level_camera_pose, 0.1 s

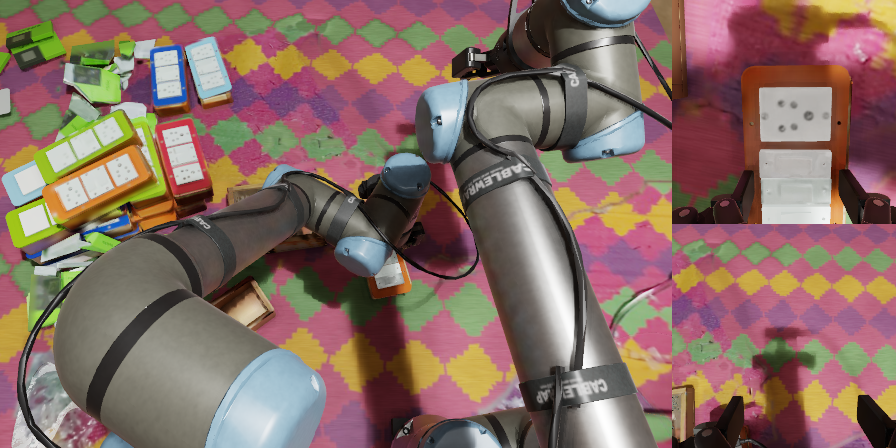R 256 564 520, 1 88 47, 100 -1 1, 88. L 119 919 363, 0 100 0, 97 0 23, 69. Camera 974, 2 91 42, 100 -2 0
R564641380501588547600499501088 L530730341500600500597500523069

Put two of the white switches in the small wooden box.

L530731341500600500597500523069
